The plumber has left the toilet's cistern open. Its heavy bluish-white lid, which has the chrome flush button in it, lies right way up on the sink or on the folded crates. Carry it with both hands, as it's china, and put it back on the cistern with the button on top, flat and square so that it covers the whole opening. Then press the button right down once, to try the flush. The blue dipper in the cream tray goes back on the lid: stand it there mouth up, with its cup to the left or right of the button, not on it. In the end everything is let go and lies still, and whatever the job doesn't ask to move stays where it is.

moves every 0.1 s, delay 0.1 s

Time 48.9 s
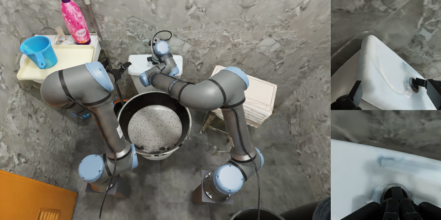C559 R485729487484582556596500527000 L441719464540534585564423500087

R500503499
R500503499
R500503499
R500502499
R500503499
R500503499
R500503499
R500503499
R500503499
R500503499
R500503499
R500497499499500499540
R500491499499500499540
R500486499499500499540
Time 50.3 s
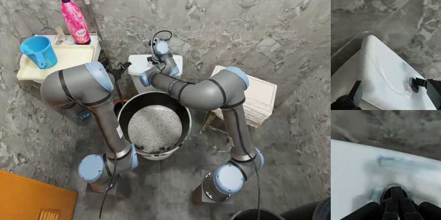C559 R485729487485582555596500527008 L441719464540534585564423500087

R499481499500500501540
R499477500501500501540
R498475501502500501540
R498475501502500501532
R498475501501500501518
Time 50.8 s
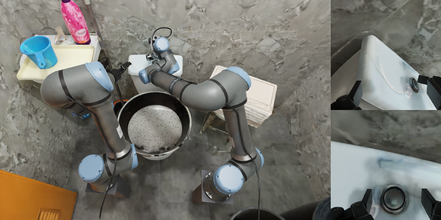C559 R485725487485583554596499527069 L441719464540534585564423500087

R498481500501499501505
R498486501
R499492501
R499492501
R499492501
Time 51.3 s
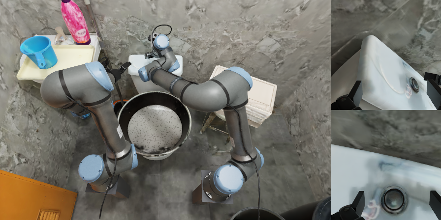C559 R485721487485583554596499527087 L441719464540534585564423500087

R499492500
R499493500
R499495500
hold
hold
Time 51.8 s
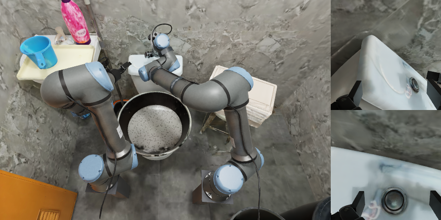C559 R485719487484582555596500527087 L441719464540534585564423500087

hold
R507494496500501500500
R528480486499504500500
R558464469498507499500
R587452451496510499500
R603449435496511499500
R610453423496512500500
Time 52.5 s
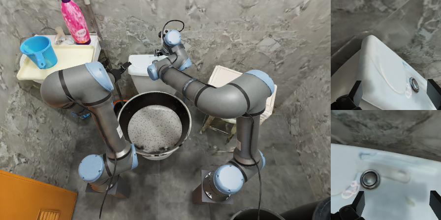C559 R506706475490584554598500519087 L441719464540534585564423500087

R606464416496512499500
R594477419496511499500
R574488431497509499500
R548496455498506500500
R522500479499503500500
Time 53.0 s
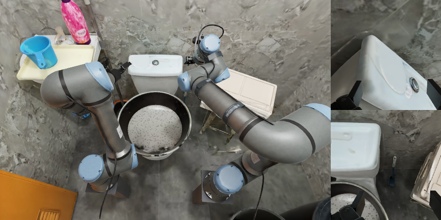C559 R547692441499586550600500503087 L441719464540534585564423500087

R506502495
R501502499
R501502499
R501502499
hold
hold
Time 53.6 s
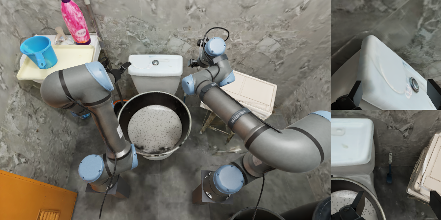C559 R551693438499587550600500501087 L441719464540534585564423500087

hold
L499498501500499501500
L499493502499499503500
L499485504499499506500
L499475505499499509500
L499467505500499513500
L500460502499499515500
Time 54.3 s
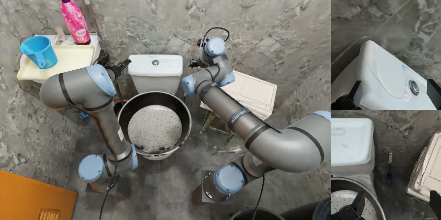C559 R551693438500587550600500501087 L441715465537537585569427502087

L501455497499500518500
L502450491498500519500
L503447484497500521500
L504445476497500521500
L505445468496501522500
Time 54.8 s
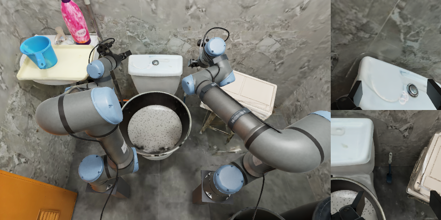C559 R551693438500587550600500501087 L442692462523550584587452505087

L504447461496502522500
L503449456495503521500
L502454452496503520500
L501459451496503518500
L501465453496502516500
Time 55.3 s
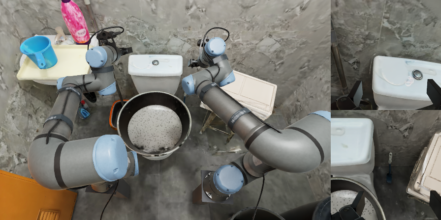C559 R551693438500587550600500501087 L443672446509560580598480504087

L499472459497502513500
L500479468498502510500
L499488480499501507500
L500494492499500503500
L499498499
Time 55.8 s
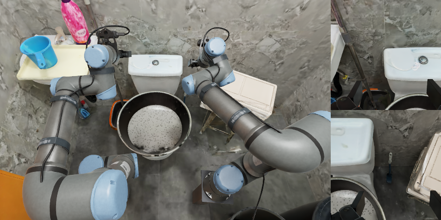C559 R551693438500587550600500501087 L443660428499564577600500501087

hold
hold
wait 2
L492500502499499500500
L472498506497496501500
L442495511494491501500
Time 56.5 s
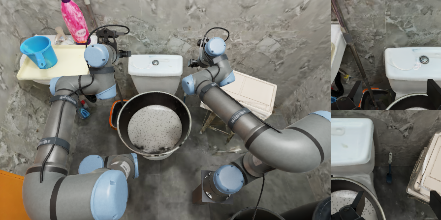C559 R551693438500587550600500501087 L442660428498565576600500502087

L413492512490486501500
L390490506488482500500
L377488495487480498500
L372488481487479497500
L377487469488479495500
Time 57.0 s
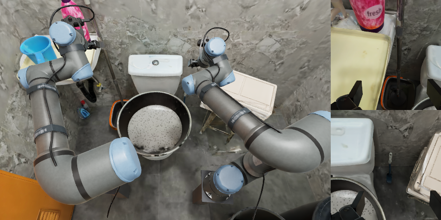C559 R551693438500587550600500501087 L399656430482576562596502526087

L388488460489481495500
L406488457491483494500
L429491461493487495500
L457494473496492496500
L482498488498497498500
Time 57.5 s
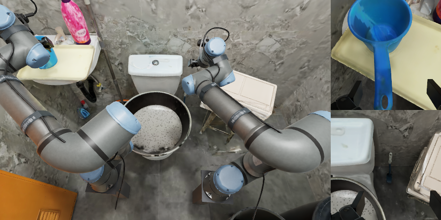C559 R551693438500587550600500501087 L357651415474586545587501550087

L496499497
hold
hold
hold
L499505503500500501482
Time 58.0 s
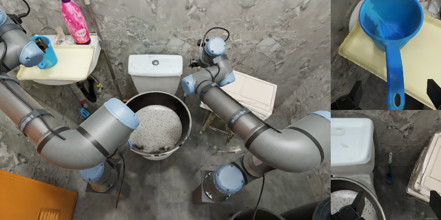C559 R551693438500587550600500501087 L352651412475587542586500552087

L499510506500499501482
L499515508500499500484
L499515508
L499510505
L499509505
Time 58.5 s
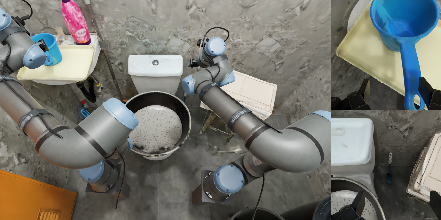C559 R551693438500587550600500501087 L352655414474587542585500553069

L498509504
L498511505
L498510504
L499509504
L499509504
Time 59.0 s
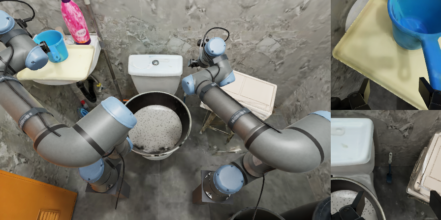C559 R551693438500587550600500501087 L351658416474587542585500553069

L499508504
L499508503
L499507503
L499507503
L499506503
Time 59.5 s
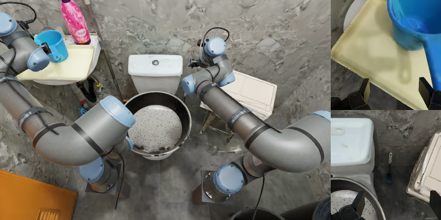C559 R551693438500587550600500501087 L350661417474587542585500553069

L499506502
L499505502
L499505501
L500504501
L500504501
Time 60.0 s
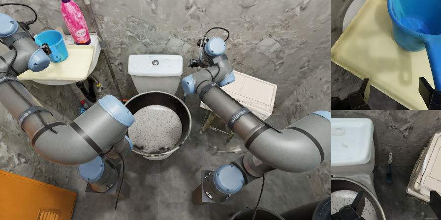C559 R551693438500587550600500501087 L350663418474587542585500553069

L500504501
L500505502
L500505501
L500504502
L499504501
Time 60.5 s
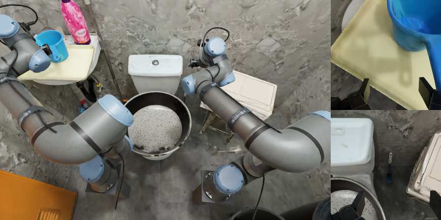C559 R551693438500587550600500501087 L349664419474587542585500553069

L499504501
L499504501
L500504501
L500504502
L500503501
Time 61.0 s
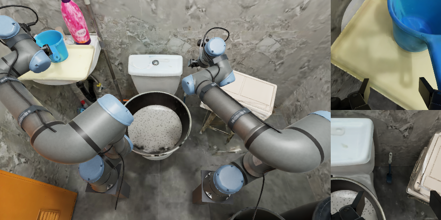C559 R551693438500587550600500501087 L349665419474587542585500553069

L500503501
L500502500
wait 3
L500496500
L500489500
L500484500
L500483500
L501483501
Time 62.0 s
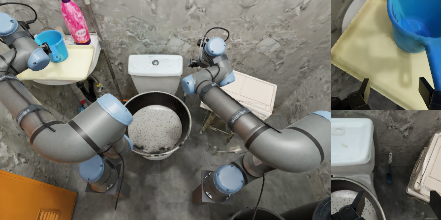C559 R551693438500587550600500501087 L349662419474587542585500553069

L501483501
L504485504
L506487506
L509491510
L510495511
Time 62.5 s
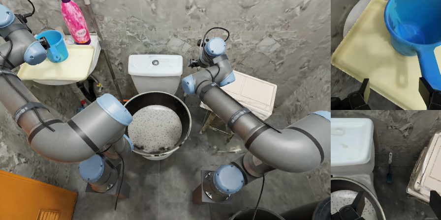C559 R551693438500587550600500501087 L351656421474587542585500553069

L511498512
L511499512501499500500
L511499512
L511499512
L511502511
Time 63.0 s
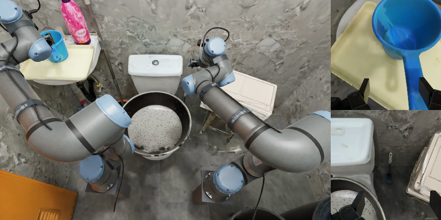C559 R551693438500587550600500501087 L355655426474587542585500553069

L510502511
L507502507
L506505506500499500500
L505506505
L506508505
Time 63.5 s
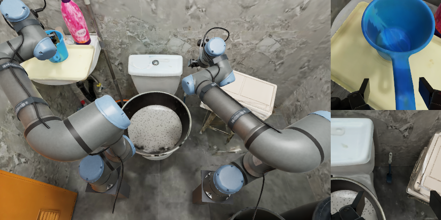C559 R551693438500587550600500501087 L359656430473587542584500554069

L504508503
L503508503
L502508502
L502507502
L501507501
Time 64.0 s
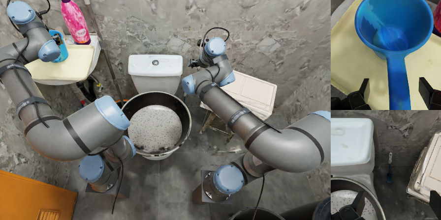C559 R551693438500587550600500501087 L360660431473587542584500554069

L502505501
L501506501
L501505501
L501504501
L501504501
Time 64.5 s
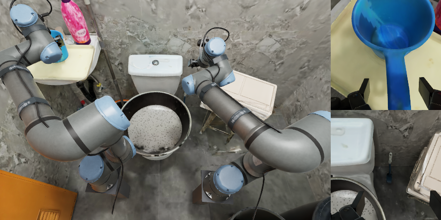C559 R551693438500587550600500501087 L361662432473587542584500554069

L501504501
L501503501
L501503500
L501503500
L501503500
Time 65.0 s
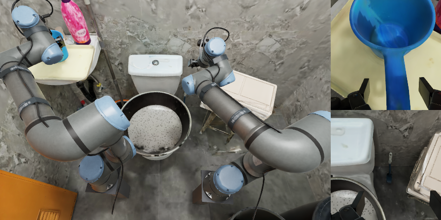C559 R551693438500587550600500501087 L361664432473587542584500554069

L501503501
L501503501
L501503501
L500503500
L501503500
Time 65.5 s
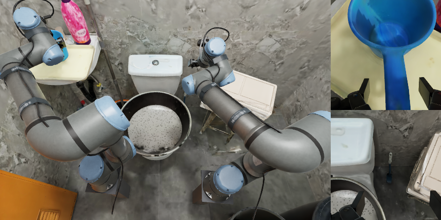C559 R551693438500587550600500501087 L361665432473587542584500554069

L501503500
L501503500
hold
hold
hold
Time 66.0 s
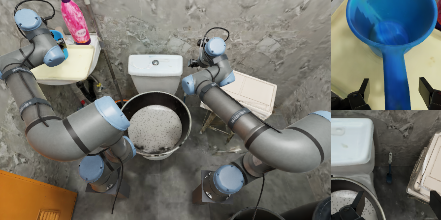C559 R551693438500587550600500501087 L361666432473587542584500554069

hold
hold
L500500500500500500460
L500500500500500500460
L500500500500500500460
L500500500500500500460
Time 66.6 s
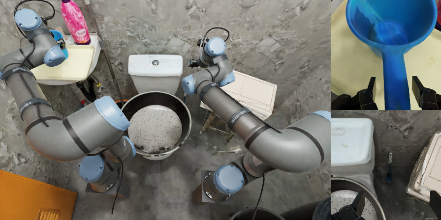C559 R551693438500587550600500501087 L361666432473587542584500554044

L500500500500500500462
L500500500500500500468
L500500500500500500468
L500500500500500500468
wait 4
L500495500
L500490500
L500485498
